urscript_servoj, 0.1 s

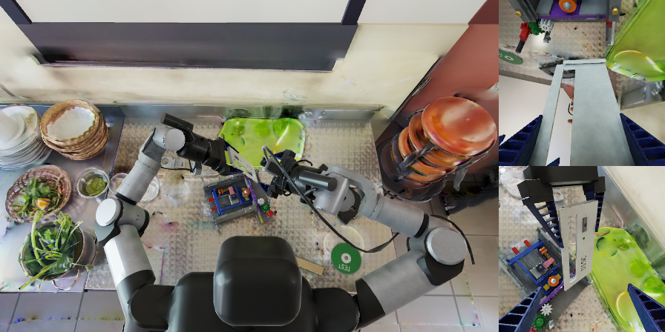R joints -88 -86 65 -127 -87 40 -90, 428 -73 292, 48 61 -63, 87 -41 28, 95. L joints -73 47 -40 -67 112 75 -45, 483 21 235, 1 -73 -69, 96 19 -19, 85. Camera 44 -2 1171, 41 -2 -91, 0 -100 2
servoj([-1.5357, -1.4998, 1.1385, -2.2103, -1.5221, 0.6981, -1.5738]) # right
rq_move(22) # right
servoj([-1.2828, 0.8290, -0.7000, -1.1681, 1.9542, 1.3171, -0.7911]) # left
rq_move(46) # left

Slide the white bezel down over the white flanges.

servoj([-1.6071, -1.3987, 1.1422, -2.1358, -1.5122, 0.8031, -1.5523]) # right
rq_move(21) # right
servoj([-1.2186, 0.8259, -0.6693, -1.1184, 2.0390, 1.2838, -0.9434]) # left
rq_move(146) # left
